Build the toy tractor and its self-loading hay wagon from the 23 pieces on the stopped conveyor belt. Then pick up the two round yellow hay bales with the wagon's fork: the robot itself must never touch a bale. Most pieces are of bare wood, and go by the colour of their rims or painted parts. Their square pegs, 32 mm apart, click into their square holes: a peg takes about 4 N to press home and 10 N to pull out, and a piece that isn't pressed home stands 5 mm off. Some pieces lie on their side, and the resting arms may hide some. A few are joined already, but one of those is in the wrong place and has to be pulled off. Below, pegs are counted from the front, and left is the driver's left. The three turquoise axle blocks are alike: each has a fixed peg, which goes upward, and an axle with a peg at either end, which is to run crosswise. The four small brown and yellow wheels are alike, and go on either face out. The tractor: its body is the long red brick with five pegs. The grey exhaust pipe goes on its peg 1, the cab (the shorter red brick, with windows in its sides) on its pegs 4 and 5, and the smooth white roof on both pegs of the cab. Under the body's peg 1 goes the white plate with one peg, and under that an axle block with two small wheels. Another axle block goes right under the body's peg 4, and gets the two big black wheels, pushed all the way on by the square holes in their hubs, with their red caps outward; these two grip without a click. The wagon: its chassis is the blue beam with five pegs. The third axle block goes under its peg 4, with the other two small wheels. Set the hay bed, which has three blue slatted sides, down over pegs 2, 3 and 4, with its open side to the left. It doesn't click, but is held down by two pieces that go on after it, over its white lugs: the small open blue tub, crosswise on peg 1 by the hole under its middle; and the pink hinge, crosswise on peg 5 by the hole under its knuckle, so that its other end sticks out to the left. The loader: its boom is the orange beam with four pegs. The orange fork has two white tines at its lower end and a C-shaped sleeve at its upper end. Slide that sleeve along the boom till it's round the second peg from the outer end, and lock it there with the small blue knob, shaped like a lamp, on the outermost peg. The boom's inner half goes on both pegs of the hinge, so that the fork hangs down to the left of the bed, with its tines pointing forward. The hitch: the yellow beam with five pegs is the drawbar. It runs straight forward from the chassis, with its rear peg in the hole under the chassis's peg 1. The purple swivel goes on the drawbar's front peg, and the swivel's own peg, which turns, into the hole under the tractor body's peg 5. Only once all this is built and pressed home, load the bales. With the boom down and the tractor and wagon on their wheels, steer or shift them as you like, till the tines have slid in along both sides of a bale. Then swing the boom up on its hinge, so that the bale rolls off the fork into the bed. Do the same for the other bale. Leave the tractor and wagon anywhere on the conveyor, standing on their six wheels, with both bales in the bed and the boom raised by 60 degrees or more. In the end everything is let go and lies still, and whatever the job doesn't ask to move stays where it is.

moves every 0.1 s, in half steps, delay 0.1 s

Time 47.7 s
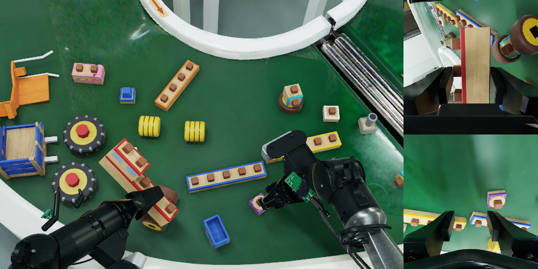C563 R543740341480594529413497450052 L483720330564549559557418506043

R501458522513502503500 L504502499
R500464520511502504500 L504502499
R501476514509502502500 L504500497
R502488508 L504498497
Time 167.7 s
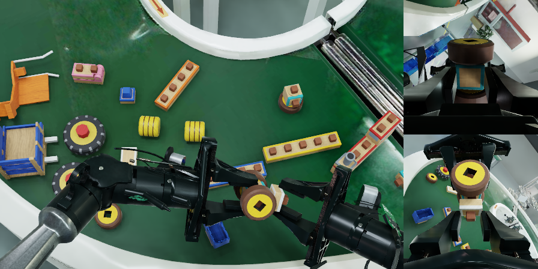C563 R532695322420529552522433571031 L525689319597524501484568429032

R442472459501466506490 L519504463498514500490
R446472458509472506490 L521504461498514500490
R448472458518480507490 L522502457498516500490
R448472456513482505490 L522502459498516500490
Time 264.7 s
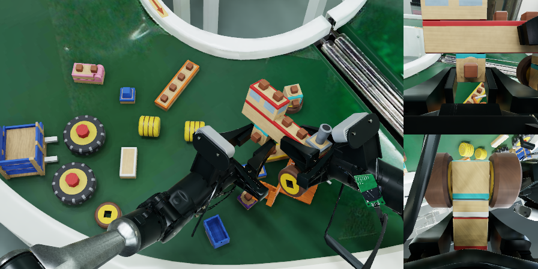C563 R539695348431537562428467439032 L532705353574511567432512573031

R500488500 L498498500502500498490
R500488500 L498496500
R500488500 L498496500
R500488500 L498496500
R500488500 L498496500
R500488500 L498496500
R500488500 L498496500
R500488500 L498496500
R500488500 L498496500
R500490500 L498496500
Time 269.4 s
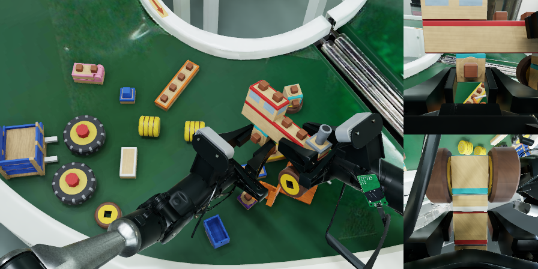C563 R541694347430536562428466439051 L532706353574510567433512573031

R528430459 L475486497509500504490
R512394461503504505500 L447476489519500512490
R504368462505508505500 L423470481529500521490
R506348468508516498500 L401472476539500531490
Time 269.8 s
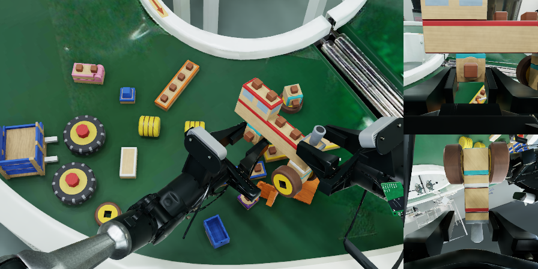C563 R545683342431535564427467440051 L527701352573508567432505573031

R513340475509524494500 L390476472545498538490
R508436509504522479507 L390490470548498543490
R505532544497522468507 L395500468548498545490
R497610554494514460500 L406516472547496550490
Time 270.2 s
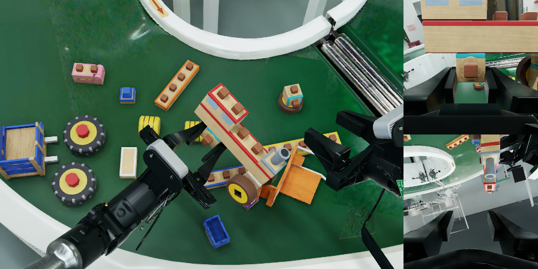C563 R545665338438538569421474444056 L508694348571504570434472569031

R494640552492510463500 L416526477545494550490
R492640528495506466500 L425536483542494553490
R489626508500502469500 L432540487537494552490
R493598493503502473500 L444544495535494552490
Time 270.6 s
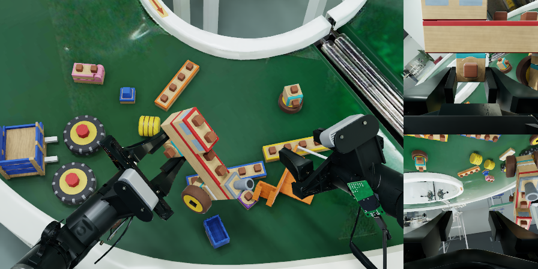C563 R540689340447556564418485445058 L493693343569503573445436554031

R498576488505502476500 L451548500533494552490
R503544493509504482500 L459550508532496555490
R508520498514504487500 L464550514530496555490
R512498508514504491500 L475548519529498553490
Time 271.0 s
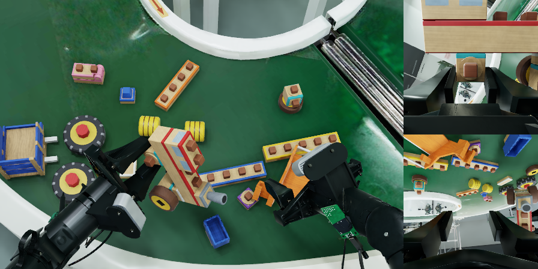C563 R537705334451564559419490443058 L484695342566504575470410532031

R513488516515506493500 L480548522527500554490
R512482520513506495500 L490548531527502552490
R512482520513506495500 L499548537525504552490
R514484520513506495500 L509542545525508552490
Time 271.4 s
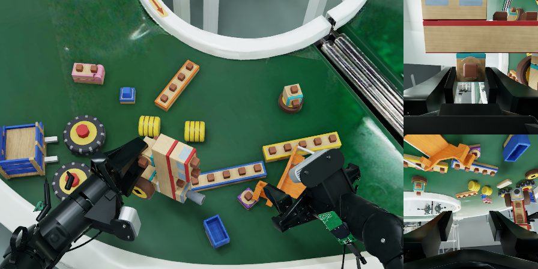C563 R537706333451564559419492442058 L482697344566507575501400509031

R514484520511506496500 L518538547525510552490
R511486516509506496500 L531538549525512550490
R508492511507504496500 L539540551525514550490
R504492507 L553542550524516548490
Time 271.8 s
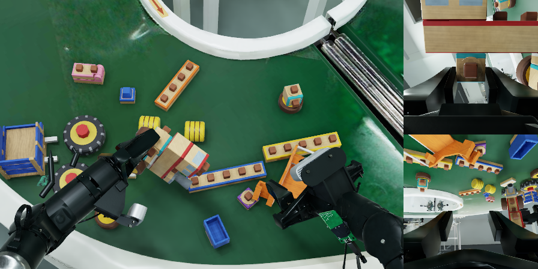C563 R538705335454563563418496443058 L486697349570511570530406484031

R501494504 L563542548524518548490
L576540541526520548490
L585538538526520546490
L594534530527522543490
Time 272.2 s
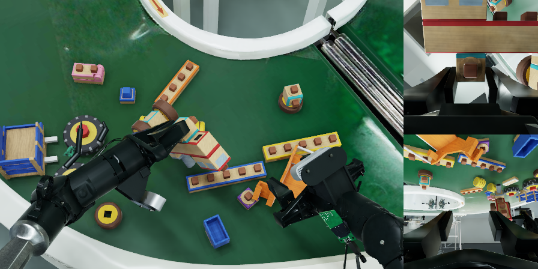C563 R539704335454562564417497444058 L498697355577515562549424457031

L601532524527522539490
L595530515523518534490
L590528510521514530490
L579526508518510527490
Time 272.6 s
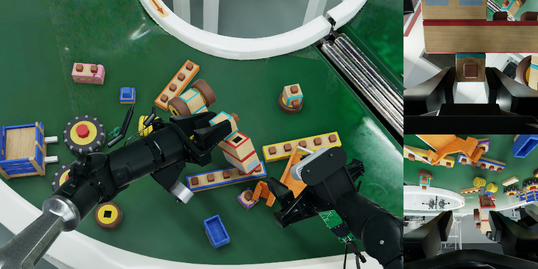C563 R539704335454562564417497444058 L516696355584519551552446434031

L573524507515508523490
L545526511508502517490
L522530516502496512490
L502530522496490509490
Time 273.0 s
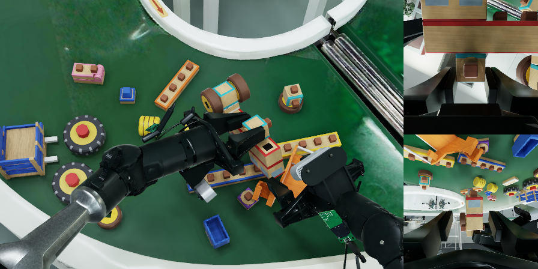C563 R539704335455562564417497444058 L528695353588521543548460422031

L493530524493488507490
L491528524493486506490
L491528524491486504490
L491528524491486504490
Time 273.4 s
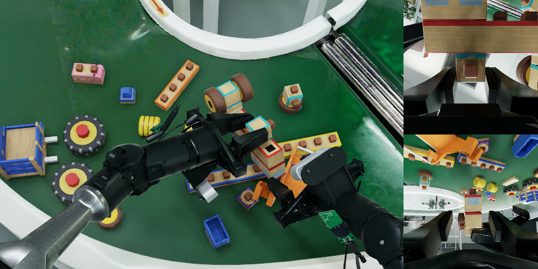C563 R539704335455562564417497444058 L529696353588522543548463421031

L491528524490486502490
L490524522492488502490
L493516514494492501490
L497510505
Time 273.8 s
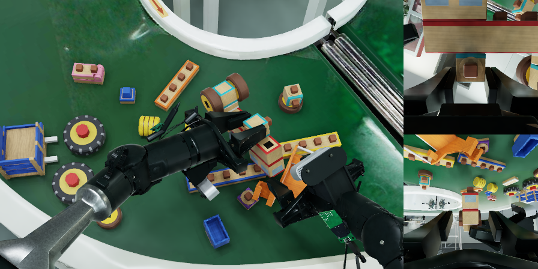C563 R539704335455562564417497444058 L528698355585524547552461424031

L498506500
L500504498
hold
hold
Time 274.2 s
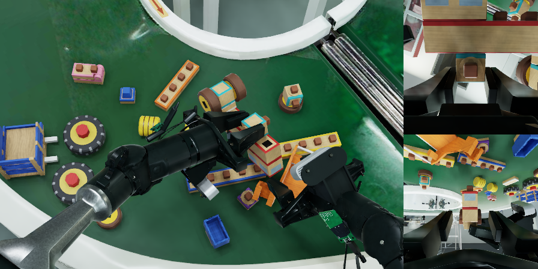C563 R539704336454562564417497444058 L528699356584525548554461425031

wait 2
R486510513
R471520528502496500500
R465534540
R466546544
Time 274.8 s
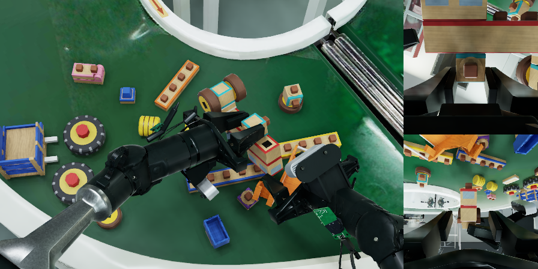C563 R536705338454561564418498443058 L528699356584525548554460425031

R468544543
R470540541
R475532536
R476528532
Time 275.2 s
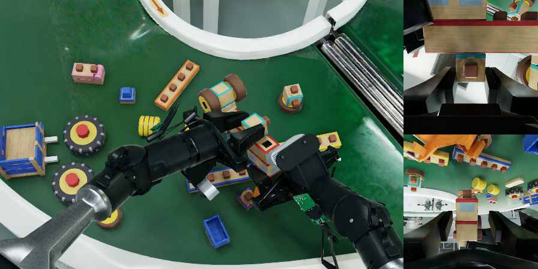C563 R531712345454562564418498443058 L528699356584525548554460426031

R488524523
R498522519498502500500
R502514510
R503506505
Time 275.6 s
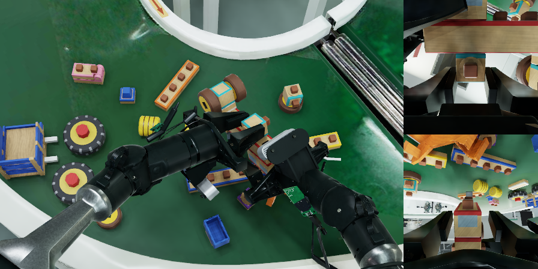C563 R529717349454562564418497443058 L528699356584525548554460425031

hold
hold
hold
hold
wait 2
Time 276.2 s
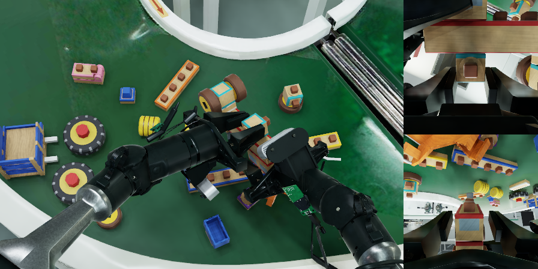C563 R529717349454562564417497444058 L528699356585525547553460425031

R502498500
hold
hold
R499500496500498498460
R499500496500498498460
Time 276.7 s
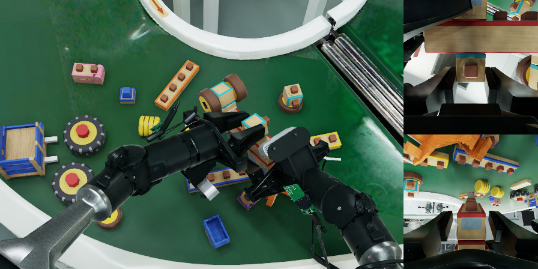C563 R529717350455562564417497444050 L528699356585525547553460425031

R499500496500498500460
R500500498500498500470
R500500498500498498470
R500500498502500498470
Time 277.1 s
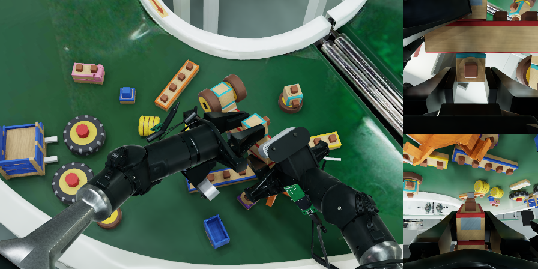C563 R529717349454562564417497444031 L528699356585525547553460425031

hold
hold
hold
hold
L500500500500500502521
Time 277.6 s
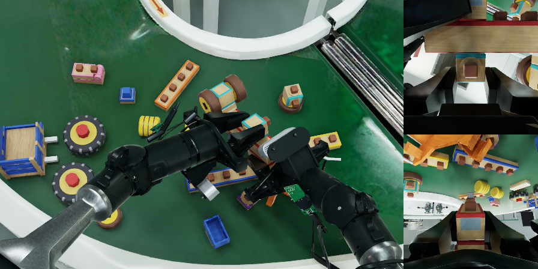C563 R529717349454562564417497444031 L528699356585525547553460425031

L500500500500500502521
L500500500500500500517
R501492504
R502488508
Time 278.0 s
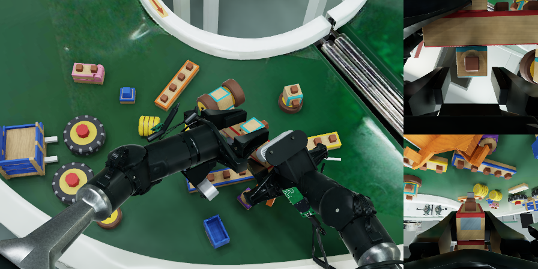C563 R529719348455564563418498443031 L528699355585525547553461425050

R501488506
R501488506
R501490506
R501490506
R503492505
R503494504
R502496502 L478498490
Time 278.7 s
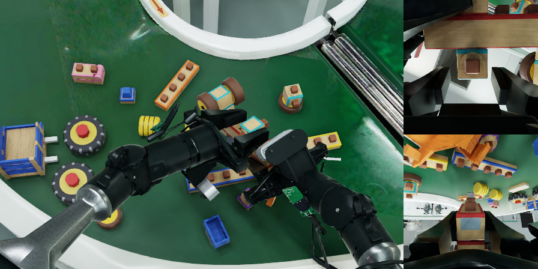C563 R529718349455563563418498443031 L528699355585524547553460425050

L457494480
R505500503502500500490 L441484490495490497500
R507502505503500495490 L434478506493482493500
R514504509508498488490 L429470531485470487500
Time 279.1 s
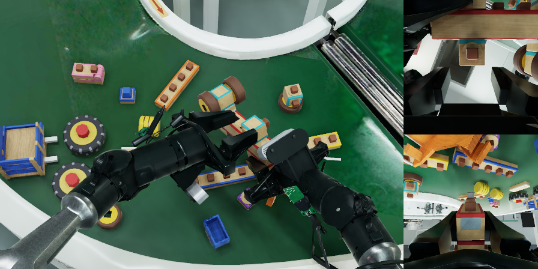C563 R529718349455563564418498443031 L522695353584523549554459427050

R519510510512498481490 L421468551480458482500
R526514515517496472490 L407472566474450475500
R532518516520494467490 L400478570470446472500
R531522514521492463490 L395488567467448468500
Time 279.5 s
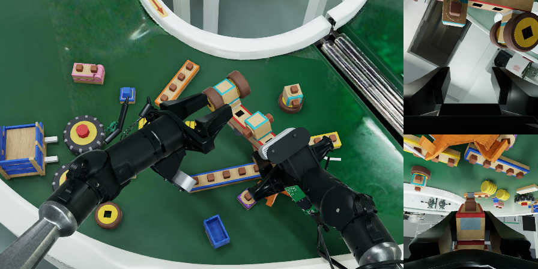C563 R532717352460561568418510443031 L509687361574517565562446443050

R531524514521492461490 L394496561466448466500
R532520516522492459490 L395506556464452465500
R530518518524490458490 L396516552464452463500
R528516517526490456490 L401526545463456461500
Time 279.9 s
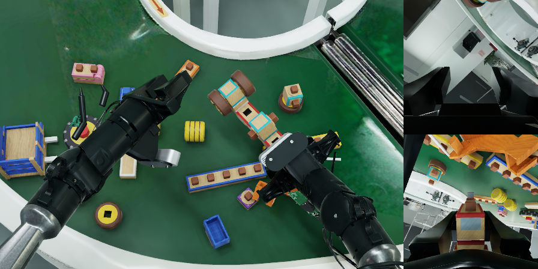C563 R537718355468559574425531442031 L492683370555517582562426474050

R526514517528488456490 L404532540463458461500
R522510516528488457490 L409542535463460461500
R518504517528486456490 L413546532465460460500
R513500516530486457490 L416552528465462460500
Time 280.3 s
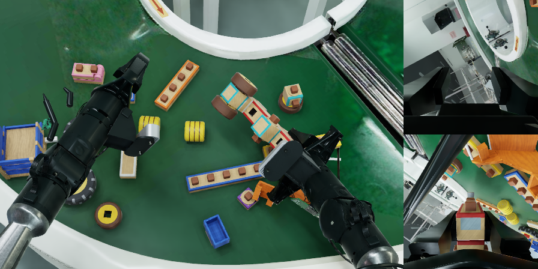C563 R542719357475555580437554443031 L474686377536523590544411505050

R510496516530486457490 L421560524465462460500
R505494515532484457490 L427568521465464458500
R503492514532484459490 L431574520465464458500
R498488511533482461490 L436578517466466456500
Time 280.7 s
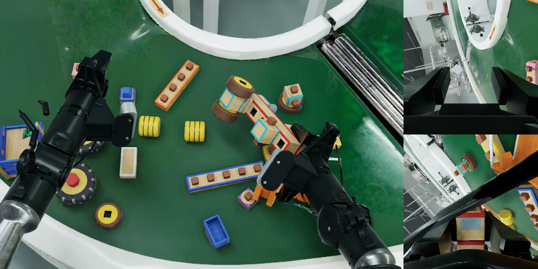C563 R544718359478548585456573448031 L460693380521533592516406530050

R493486507533480461490 L441580512467466458500
R487482507533480461490 L446582507466466456500
R483482506533480461490 L448584505466466456500
R478480502535478462490 L453584500468468455500
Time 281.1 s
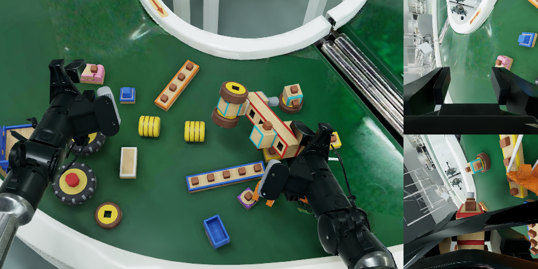C563 R544717360478540589476586455031 L450704380512546588482414547050

R475478499535478462490 L456582497468468455500
R469478496535476464490 L464580493470468455500
R464476493536474466490 L467580490470468455500
R461476490536474468490 L475576487470468455500
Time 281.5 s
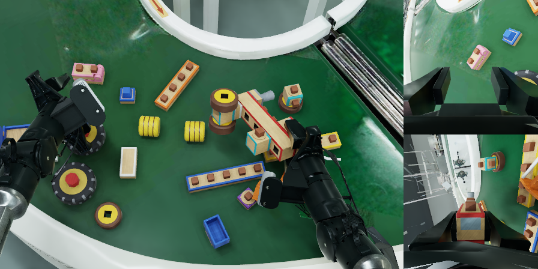C563 R542715360475531592498594467031 L444714379510557582448433553050

R458476486536474468490 L478576482470468453500
R456478483537472470490 L485570479470470453500
R453478481535472472490 L491566477472470453500
R453480479532474477490 L499560476472472455500
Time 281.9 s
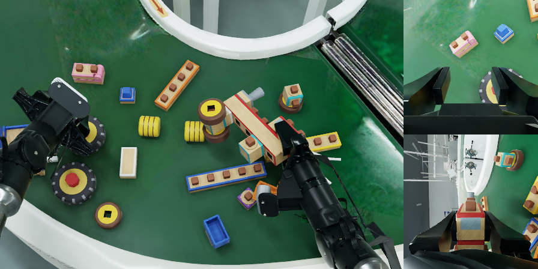C563 R538712359467522592518597483031 L441722376512564575422460547050

R452482477530474479490 L505554474474476454500
R456484476527476484490 L509546474475480460500
R458486476525478485490 L511542475479486466500
R461486477524480487490 L512538479481490475500
